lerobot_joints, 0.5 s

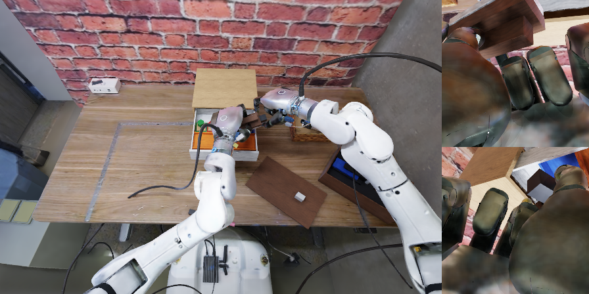R joints -28 -50 -24 -111 -30 3 38, 614 -133 264, 10 43 -90, -91 -33 -26, 43, tips 40 -135 242, 41 -190 243, 32 -140 150, 53 -143 143, 67 -149 120. L joints 37 10 54 -117 72 61 -24, 589 -80 278, 51 -53 -68, 85 40 34, 16, tips -4 152 235, -5 181 234, 4 149 142, 22 154 133, 41 162 118. Camera 148 3 833, 52 0 -85, 1 -100 0
{"right_j1.pos": -28.2, "right_j2.pos": -50.3, "right_j3.pos": -24.2, "right_j4.pos": -111.1, "right_j5.pos": -30.5, "right_j6.pos": 3.1, "right_j7.pos": 38.4, "right_grip.pos": 45, "right_thumb_x.pos": 39.7, "right_thumb_y.pos": -135.0, "right_thumb_z.pos": 241.9, "right_index_x.pos": 40.8, "right_index_y.pos": -189.5, "right_index_z.pos": 242.9, "right_middle_x.pos": 31.6, "right_middle_y.pos": -140.0, "right_middle_z.pos": 149.7, "right_ring_x.pos": 53.2, "right_ring_y.pos": -143.5, "right_ring_z.pos": 142.6, "right_little_x.pos": 67.0, "right_little_y.pos": -149.1, "right_little_z.pos": 119.7, "left_j1.pos": 37.2, "left_j2.pos": 9.5, "left_j3.pos": 53.8, "left_j4.pos": -116.9, "left_j5.pos": 72.4, "left_j6.pos": 60.5, "left_j7.pos": -23.9, "left_grip.pos": 17, "left_thumb_x.pos": -4.4, "left_thumb_y.pos": 152.4, "left_thumb_z.pos": 234.8, "left_index_x.pos": -4.9, "left_index_y.pos": 181.0, "left_index_z.pos": 234.3, "left_middle_x.pos": 4.1, "left_middle_y.pos": 149.4, "left_middle_z.pos": 142.2, "left_ring_x.pos": 22.1, "left_ring_y.pos": 153.6, "left_ring_z.pos": 132.6, "left_little_x.pos": 41.0, "left_little_y.pos": 161.6, "left_little_z.pos": 117.7}

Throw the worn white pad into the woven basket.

{"right_j1.pos": -28.3, "right_j2.pos": -50.4, "right_j3.pos": -24.2, "right_j4.pos": -111.0, "right_j5.pos": -30.3, "right_j6.pos": 3.2, "right_j7.pos": 38.4, "right_grip.pos": 19, "right_thumb_x.pos": 42.5, "right_thumb_y.pos": -144.9, "right_thumb_z.pos": 238.0, "right_index_x.pos": 43.3, "right_index_y.pos": -175.9, "right_index_z.pos": 238.7, "right_middle_x.pos": 31.6, "right_middle_y.pos": -140.0, "right_middle_z.pos": 149.7, "right_ring_x.pos": 53.2, "right_ring_y.pos": -143.5, "right_ring_z.pos": 142.6, "right_little_x.pos": 67.0, "right_little_y.pos": -149.1, "right_little_z.pos": 119.7, "left_j1.pos": 37.3, "left_j2.pos": 9.5, "left_j3.pos": 53.8, "left_j4.pos": -116.9, "left_j5.pos": 72.4, "left_j6.pos": 60.5, "left_j7.pos": -23.9, "left_grip.pos": 0, "left_thumb_x.pos": -4.7, "left_thumb_y.pos": 151.8, "left_thumb_z.pos": 235.1, "left_index_x.pos": -4.8, "left_index_y.pos": 180.4, "left_index_z.pos": 234.1, "left_middle_x.pos": 4.0, "left_middle_y.pos": 149.4, "left_middle_z.pos": 142.2, "left_ring_x.pos": 22.1, "left_ring_y.pos": 153.6, "left_ring_z.pos": 132.6, "left_little_x.pos": 41.0, "left_little_y.pos": 161.7, "left_little_z.pos": 117.7}
